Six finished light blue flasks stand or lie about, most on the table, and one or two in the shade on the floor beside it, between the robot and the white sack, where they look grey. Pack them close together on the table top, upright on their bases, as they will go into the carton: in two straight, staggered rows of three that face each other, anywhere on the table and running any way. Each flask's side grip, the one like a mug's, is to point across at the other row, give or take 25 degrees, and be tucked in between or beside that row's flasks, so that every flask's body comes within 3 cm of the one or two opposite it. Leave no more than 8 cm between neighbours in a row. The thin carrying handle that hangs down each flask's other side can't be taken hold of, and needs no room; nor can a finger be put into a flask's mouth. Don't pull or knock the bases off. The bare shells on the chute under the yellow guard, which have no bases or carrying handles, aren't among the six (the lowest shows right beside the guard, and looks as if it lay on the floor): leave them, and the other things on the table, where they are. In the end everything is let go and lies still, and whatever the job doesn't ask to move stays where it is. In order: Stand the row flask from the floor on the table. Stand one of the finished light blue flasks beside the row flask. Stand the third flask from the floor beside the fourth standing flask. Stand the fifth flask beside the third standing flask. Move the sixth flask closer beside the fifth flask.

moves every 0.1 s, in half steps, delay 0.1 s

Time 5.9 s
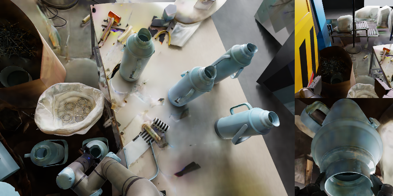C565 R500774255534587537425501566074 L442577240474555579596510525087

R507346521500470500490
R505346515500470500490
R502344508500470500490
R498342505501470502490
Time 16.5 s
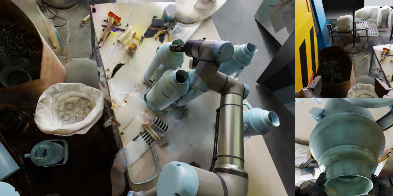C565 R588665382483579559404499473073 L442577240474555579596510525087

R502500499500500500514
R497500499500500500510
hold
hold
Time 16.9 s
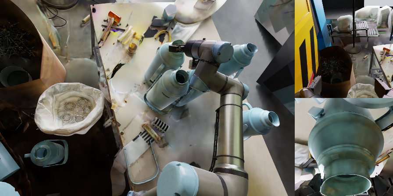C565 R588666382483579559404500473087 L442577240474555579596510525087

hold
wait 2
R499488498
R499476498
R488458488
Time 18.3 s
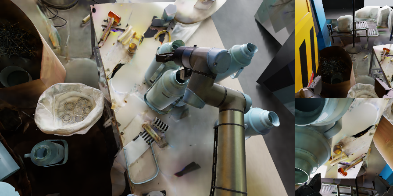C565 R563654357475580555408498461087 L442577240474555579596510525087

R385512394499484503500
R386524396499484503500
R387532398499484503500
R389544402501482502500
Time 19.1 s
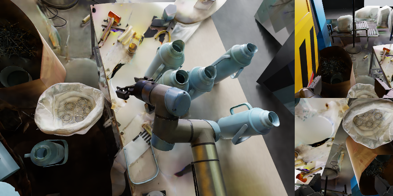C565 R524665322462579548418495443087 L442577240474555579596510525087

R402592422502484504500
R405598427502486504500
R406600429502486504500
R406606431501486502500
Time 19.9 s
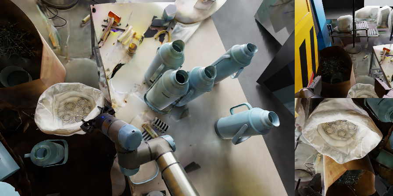C565 R489700295451577541430494429087 L442577240474555579596510525087

R412608428502488504500
R409606423502488504500
R409602423502488504500
R408600419502486504500
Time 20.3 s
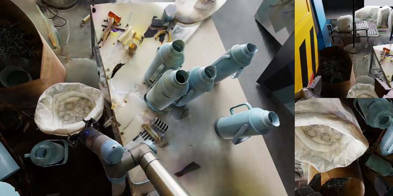C565 R471722280446575538436493423087 L442577240474555579596510525087

R407598417502486504500
R407598417503486503500
R407598417504486505500
R406600425505484506500
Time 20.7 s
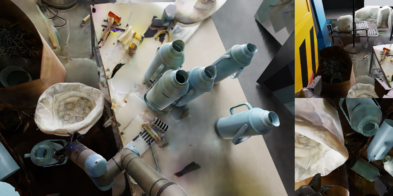C565 R454739265441573534444493418087 L442577240474555579596510525087

R406604429505482506500
R406612444508478507500
R410618453509476509500
R416628475510472513500
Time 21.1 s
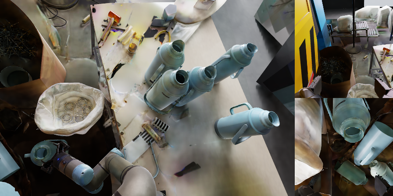C565 R439755254435569531452494412087 L442577240474555579596510525087

R422632488513470514500
R439620506512474512500
R453606513511478510500
R472570515508486507500
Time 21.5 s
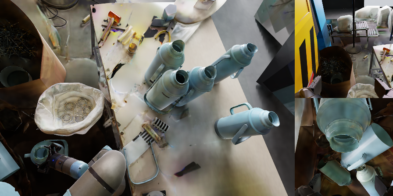C565 R425778251424561523469497405087 L442577240474555579596510525087

R482550513507488506500
R494522507503496503500
R498512505
hold
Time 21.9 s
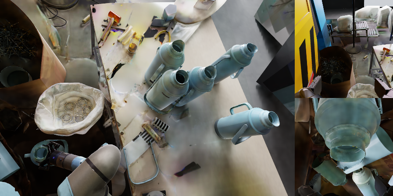C565 R421788253421558519477500403087 L442577240474555579596510525087

R502504499
R502504499
R502504499
hold
hold
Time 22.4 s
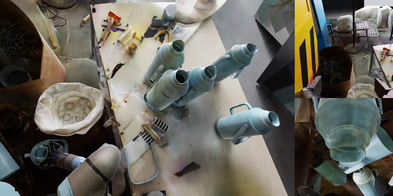C565 R421788253421557520476500403087 L442577240474555579596510525087

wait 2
R496508502
R494518501
R487538501
R483552501
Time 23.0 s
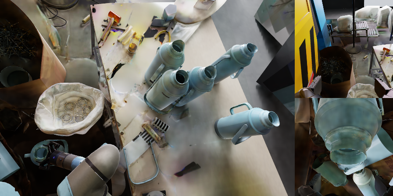C565 R420789254421557520476501403087 L442577240474555579596510525087

R482558504
R484552503
R490540502
R491530500
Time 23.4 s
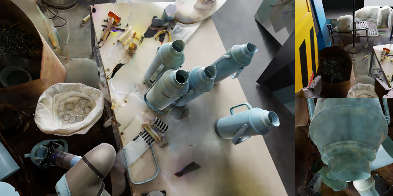C565 R418799254421557520476501403087 L442577240474555579596510525087

R496514500498498501460
R496506500498498501460
R500500500498500501460
R499500503500500500460
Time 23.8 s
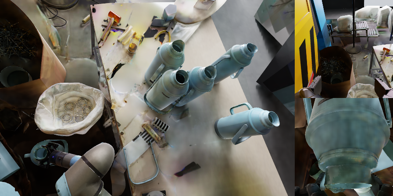C565 R416802254420557519477500403074 L442577240474555579596510525087

R503492501500500500460
R502484499500500500460
R514468498
R523454498
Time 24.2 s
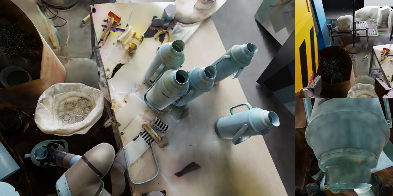C565 R417802254421558519477500403074 L442577240474555579596510525087

R525458497
R520468500
R509484500
R503490501
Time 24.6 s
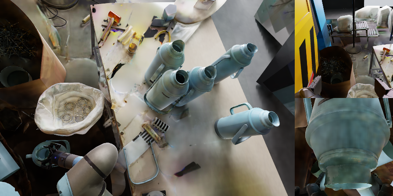C565 R421796253421558519477499403074 L442577240474555579596510525087

R499494503
R499494503
R499494503
R498494501
R498496501
hold
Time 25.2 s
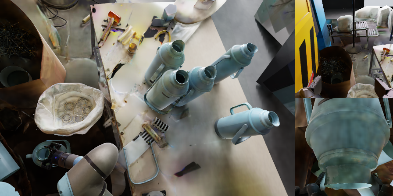C565 R422795253420557519477500403074 L442577240474555579596510525087

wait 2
R502482499
R505466496500504500490
R516436491500510500490
R520420486500514500490
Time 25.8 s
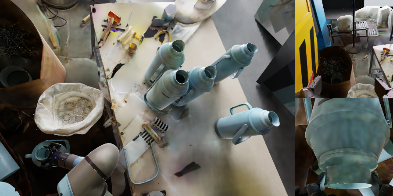C565 R422791253421557520475500403074 L442577240474555579596510525087

R532386483500518500490
R540368482500522500490
R553356482500528500490
R559358484500530500490
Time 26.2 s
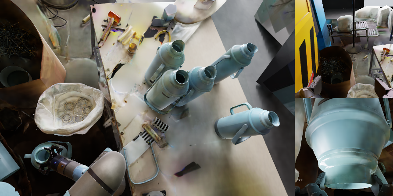C565 R428771250424557530463500407074 L442577240474555579596510525087

R567362487500530500490
R570364490500530500490
R576364493500532500490
R580364496500532500490
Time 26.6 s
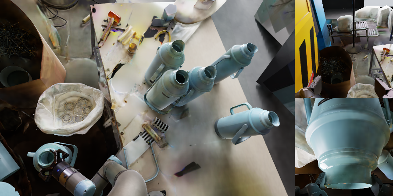C565 R440745248431557544446500416074 L442577240474555579596510525087

R584364501500532500490
R584364505499532498490
R584364510499532498490
R584364510500530500490
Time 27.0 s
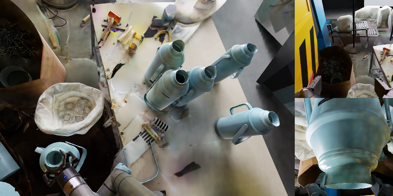C565 R455720248441558557430500428074 L442577240474555579596510525087

R585366513500530500490
R587366517500530500490
R590368523500530500490
R591368524502528499490
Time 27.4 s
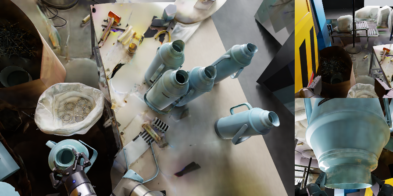C565 R470696251453558567418500443074 L442577240474555579596510525087

R594372527500530500490
R597374530500530500490
R607382532500532500490
R613386534502530499490
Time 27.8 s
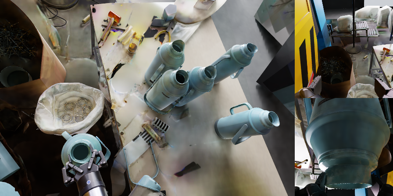C565 R485676255465558574410500457074 L442577240474555579596510525087

R621398537500532500490
R623406538500534500490
R631422541500536500490
R636430541500536500490
